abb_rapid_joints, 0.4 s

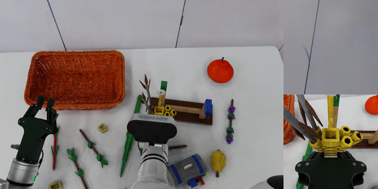R joints 45 127 25 76 163 86 -79, 415 -57 90, 78 -11 -61, -14 -99 0, 24. L joints -15 -119 -15 -13 109 96 -13, 406 212 219, 90 -27 34, -31 -95 7, 20. Camera 110 -6 764, 50 -1 -87, -2 -100 0
T_ROB_R: MoveAbsJ [44.7,127.0,25.0,76.3,163.1,85.5,-78.8], vmax, fine, tool0;
T_ROB_R: g_MoveTo 23.8;
T_ROB_L: MoveAbsJ [-14.8,-119.4,-15.0,-12.7,109.4,96.4,-12.8], vmax, fine, tool0;
T_ROB_L: g_MoveTo 19.5;

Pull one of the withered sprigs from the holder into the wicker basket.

T_ROB_R: MoveAbsJ [45.2,123.6,22.5,84.1,164.1,87.0,-83.6], vmax, fine, tool0;
T_ROB_R: g_MoveTo 0.0;
T_ROB_L: MoveAbsJ [-12.4,-113.8,-8.7,-16.3,114.8,100.3,-9.3], vmax, fine, tool0;
T_ROB_L: g_MoveTo 19.2;
